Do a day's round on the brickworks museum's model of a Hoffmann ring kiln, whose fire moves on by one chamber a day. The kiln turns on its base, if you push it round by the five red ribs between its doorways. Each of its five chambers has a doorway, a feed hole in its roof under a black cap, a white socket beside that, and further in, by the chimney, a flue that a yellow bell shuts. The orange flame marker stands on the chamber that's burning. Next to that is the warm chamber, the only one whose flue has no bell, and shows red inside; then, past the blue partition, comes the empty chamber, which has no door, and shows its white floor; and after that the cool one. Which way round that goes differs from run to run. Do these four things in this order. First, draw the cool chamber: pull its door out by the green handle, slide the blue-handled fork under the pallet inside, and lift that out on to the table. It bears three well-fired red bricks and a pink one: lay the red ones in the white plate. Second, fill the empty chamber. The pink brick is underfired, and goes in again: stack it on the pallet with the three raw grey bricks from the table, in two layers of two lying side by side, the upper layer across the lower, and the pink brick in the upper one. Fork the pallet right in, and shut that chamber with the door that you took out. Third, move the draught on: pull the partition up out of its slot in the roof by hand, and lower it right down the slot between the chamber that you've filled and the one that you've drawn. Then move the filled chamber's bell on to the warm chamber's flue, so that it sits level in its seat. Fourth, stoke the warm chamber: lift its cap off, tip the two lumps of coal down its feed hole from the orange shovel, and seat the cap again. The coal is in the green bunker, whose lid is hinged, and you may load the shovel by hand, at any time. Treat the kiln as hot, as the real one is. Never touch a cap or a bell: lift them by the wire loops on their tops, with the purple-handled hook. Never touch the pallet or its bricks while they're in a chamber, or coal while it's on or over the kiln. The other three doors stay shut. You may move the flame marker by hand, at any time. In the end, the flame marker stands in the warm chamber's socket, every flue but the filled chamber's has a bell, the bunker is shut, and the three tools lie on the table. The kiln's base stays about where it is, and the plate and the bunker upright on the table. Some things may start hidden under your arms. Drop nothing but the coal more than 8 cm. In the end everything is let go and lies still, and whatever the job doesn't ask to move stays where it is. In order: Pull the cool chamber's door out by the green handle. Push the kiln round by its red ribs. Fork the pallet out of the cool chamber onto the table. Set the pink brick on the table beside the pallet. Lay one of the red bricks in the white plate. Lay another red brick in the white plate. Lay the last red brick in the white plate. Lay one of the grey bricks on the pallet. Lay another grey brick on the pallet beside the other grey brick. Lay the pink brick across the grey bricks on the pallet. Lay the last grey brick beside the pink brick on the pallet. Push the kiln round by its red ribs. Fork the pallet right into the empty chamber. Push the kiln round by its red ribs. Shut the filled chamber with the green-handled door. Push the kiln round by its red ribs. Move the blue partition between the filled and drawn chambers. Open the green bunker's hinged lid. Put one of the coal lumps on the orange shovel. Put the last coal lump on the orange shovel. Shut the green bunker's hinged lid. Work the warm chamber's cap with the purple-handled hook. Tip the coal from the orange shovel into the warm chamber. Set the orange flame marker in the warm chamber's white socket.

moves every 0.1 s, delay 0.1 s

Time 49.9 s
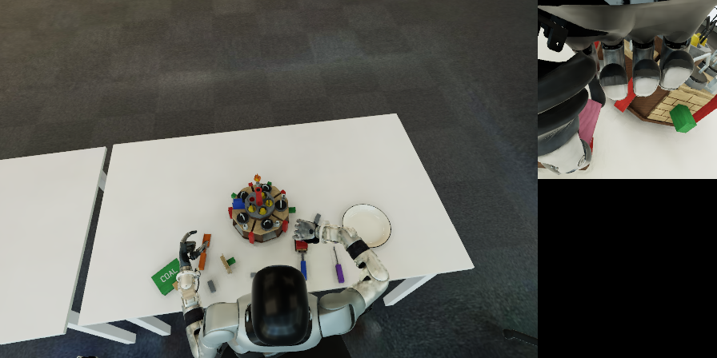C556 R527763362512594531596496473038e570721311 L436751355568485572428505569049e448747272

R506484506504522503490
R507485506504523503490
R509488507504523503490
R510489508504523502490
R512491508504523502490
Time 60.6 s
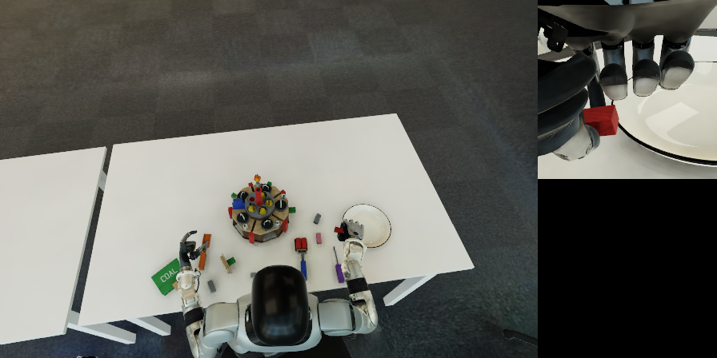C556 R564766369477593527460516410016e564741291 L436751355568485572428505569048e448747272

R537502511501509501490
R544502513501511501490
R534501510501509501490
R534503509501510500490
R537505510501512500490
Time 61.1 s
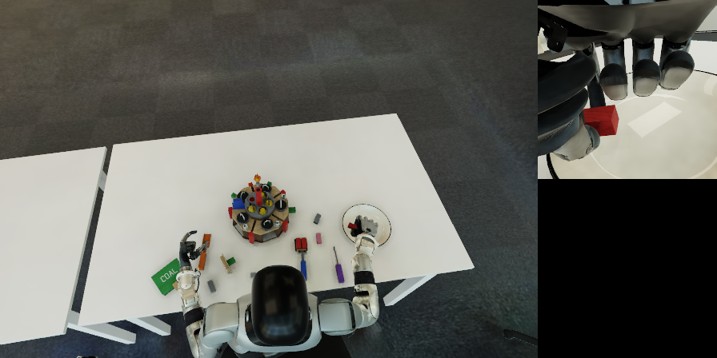C556 R576768373480593530450516415016e565739296 L436751355568485572428505569048e448747272

R543507511501515500490
R534511508501515501490
R524514504501514501490
R513510501501509501490
R508503501501505500490
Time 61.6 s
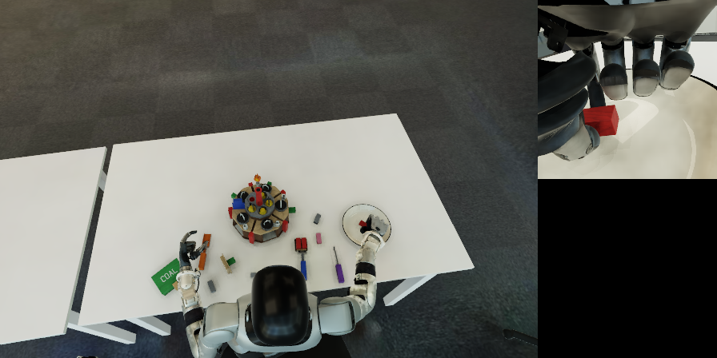C556 R587773376485593533436516425016e563737302 L436751355568485572428505569048e448747272

R505499501
R503501502
R503501502
R503501502
R502498503
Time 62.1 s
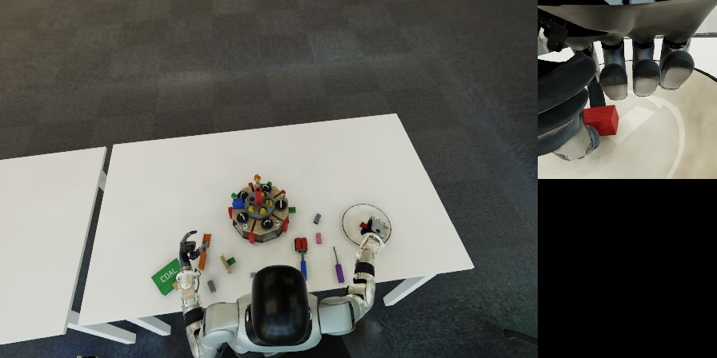C556 R588775375486593533435517426016e563737303 L436751355568485572428505569048e448747272

R502498502
R502498502500501501522
R502498502500501501522
R501499501500500501514
hold
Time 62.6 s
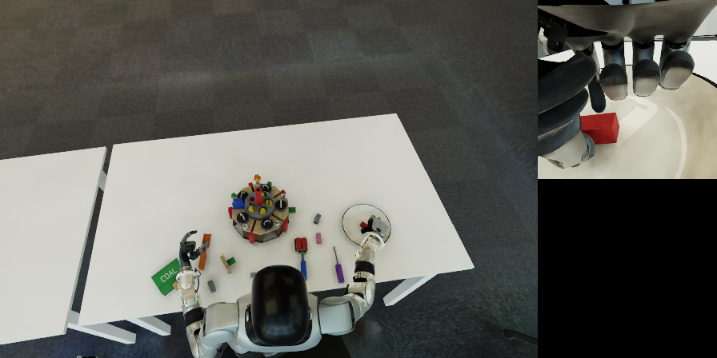C556 R589774376487593534435518426030e563737304 L436751355568485572428505569048e448747272

hold
hold
hold
R501491497
R502480495
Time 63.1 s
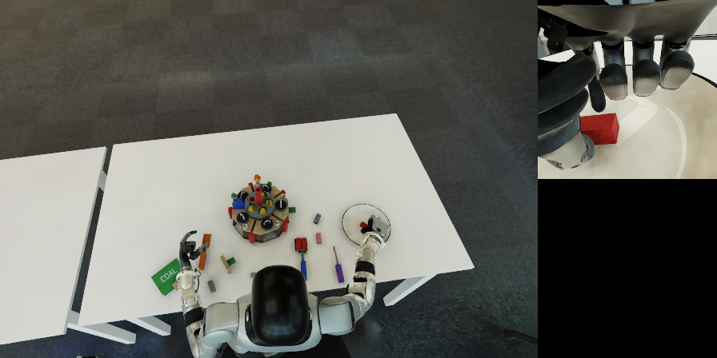C556 R589774376485593533435516426030e564737303 L436751355568485572428505569048e448747272

R496475494499495499506
R493470497499490498506
R479477497498487497508
R466483496497485498507
R465487496497487498500
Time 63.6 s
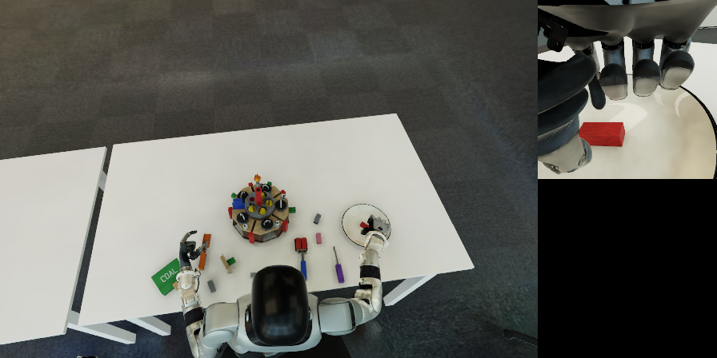C556 R581767371480595523447509416039e567737297 L436751355568485572428505569048e448747272

R465487496498488497506
R465489495498490496506
R462489494499490496500
R474491497500493498500
R474492497500493498505
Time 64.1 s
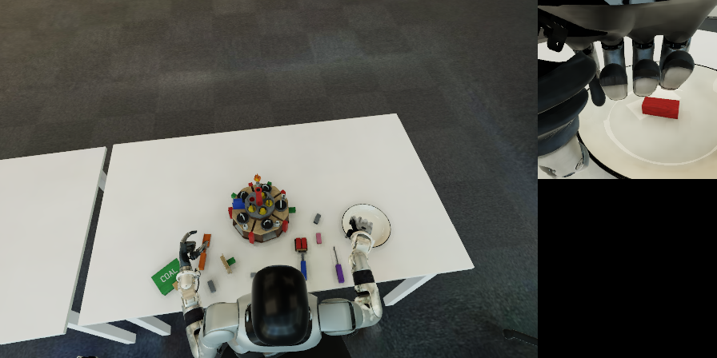C556 R566765368479597515460505408043e566738295 L436751355568485572428505569048e448747272

R470494495499493498505
R463493494499491497500
R476494497500494498500
R475495497500494498506
R470495496500493498506
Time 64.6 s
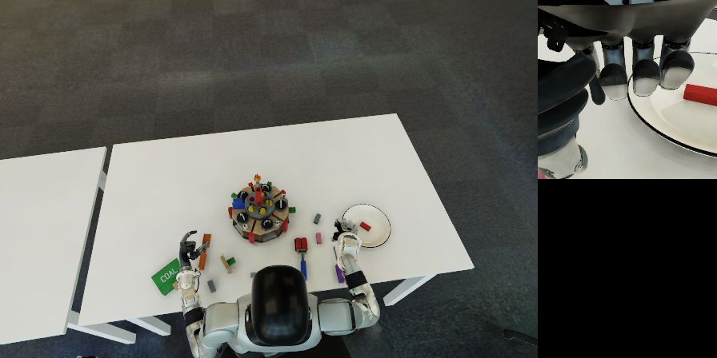C556 R553765365479598506471500404049e565740295 L436751355568485572428505569048e448747272

R465494496500492498500
R474495498501494498500
R479496499501495498500
R482497499501495498500
R483497500501494498500
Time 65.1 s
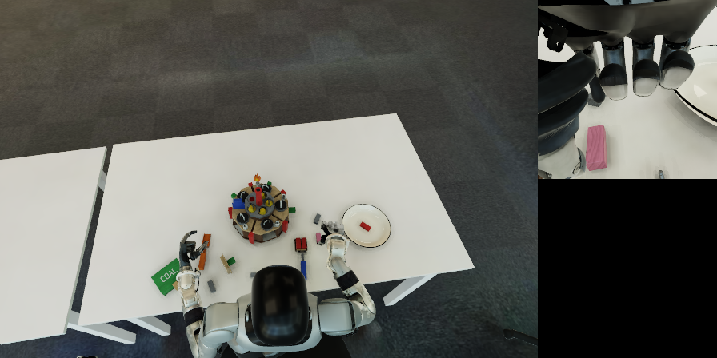C556 R542765362480598501480497402050e562741296 L436751355568485572428505569048e448747272

R486497500501495498500
R488496501501496499500
R489496502502497499500
R491496502502497499500
R491496502502498499500
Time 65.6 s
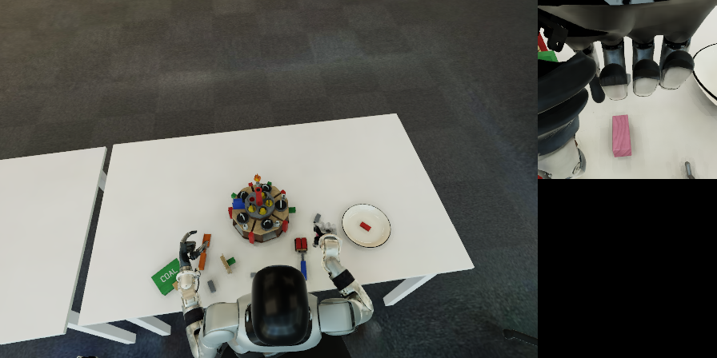C556 R537766361481598497486494401050e561741298 L436751355568485572428505569048e448747272

R492495502502498499500
R492495502503498500500
R496495503503499500500
R497495504504499500500
R499495504503500499500
